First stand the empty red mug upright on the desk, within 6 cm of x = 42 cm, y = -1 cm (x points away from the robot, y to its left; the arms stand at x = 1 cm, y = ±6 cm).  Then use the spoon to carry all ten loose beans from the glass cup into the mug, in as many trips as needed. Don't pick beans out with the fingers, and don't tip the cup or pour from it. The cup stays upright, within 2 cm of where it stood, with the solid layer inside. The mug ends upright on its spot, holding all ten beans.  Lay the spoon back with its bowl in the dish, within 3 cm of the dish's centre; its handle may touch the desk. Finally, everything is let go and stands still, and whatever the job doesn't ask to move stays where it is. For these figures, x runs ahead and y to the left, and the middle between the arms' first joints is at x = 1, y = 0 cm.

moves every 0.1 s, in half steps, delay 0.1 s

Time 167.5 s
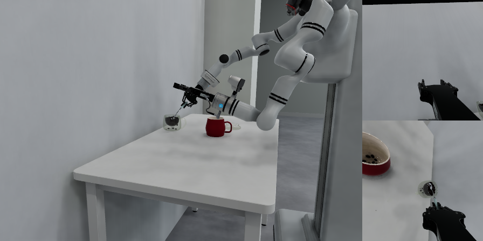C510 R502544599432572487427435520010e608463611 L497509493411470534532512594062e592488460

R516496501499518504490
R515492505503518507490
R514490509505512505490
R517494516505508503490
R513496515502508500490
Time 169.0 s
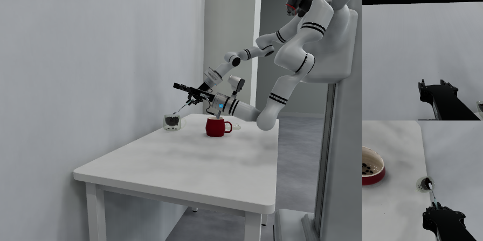C510 R509540603428570499434433534010e615463619 L497509493411470534532512594062e592488460

R496498501502496500490
R491494504504492499490
R483488511509486496490
R475482511513480497490
R468474508515476497490
R469476502517472495490
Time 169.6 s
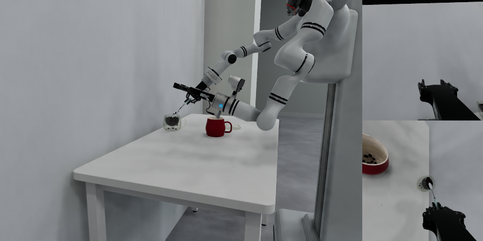C510 R505538605432573494427433514010e610457618 L497509493411470534532512594062e592488460

R471476494519474496490
R476480487519476496490
R480482479525476497490
R484482480527478499490
R484482478531474500490
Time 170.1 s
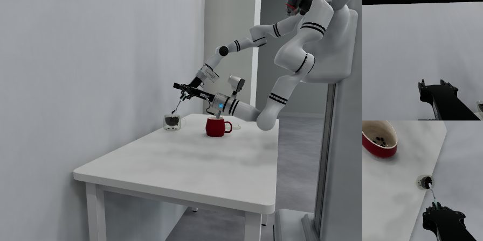C510 R499533603435576496426435482010e603452613 L497509493411470534532512594062e592488460

R483482482531474500490
R484484480530474502490
R485486483528474502490
R488488479528472502490
R488488481526472503490
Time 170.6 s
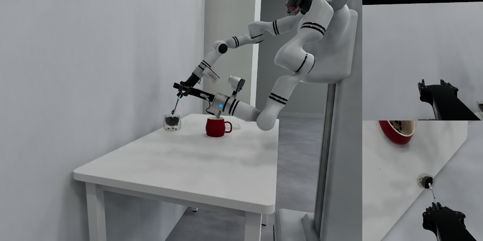C510 R496529599435576501435444449010e599448609 L497509493411470534532512594062e592488460

R488490479526470503490
R486490479526472503490
R487490475526472501490
R489490473526472501490
R491492476526472501490
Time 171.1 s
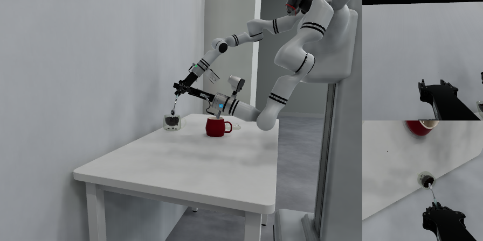C510 R493527595433574502453459422010e597446606 L497509493411470534532512594062e592488460

R491494474526472501490
R491494474526472501490
R494494472526470501490
R494496472524470501490
R496498471527472499490
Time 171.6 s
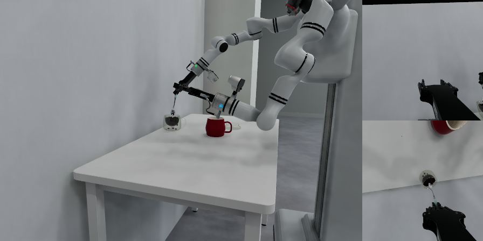C510 R491525589432573501478480405010e595444603 L497509493411470534532512594062e592488460

R497500473527474499490
R498500471526470501490
R500502471524470501490
R499502473525470499490
R499502473525470499490
